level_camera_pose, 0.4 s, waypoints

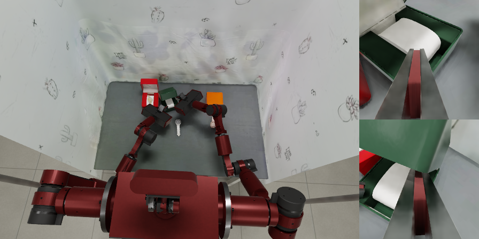R -4 1211 639, -61 58 55, 67 1 74, 0. L -72 1249 589, 44 56 70, 84 1 -54, 0. Camera 1300, 1 92 38, 100 -1 0
R499803410439558555567501574000 L482812397544556570584501446000

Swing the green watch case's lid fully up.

R491795420450557565579500561000 L482813397543557570585501447000
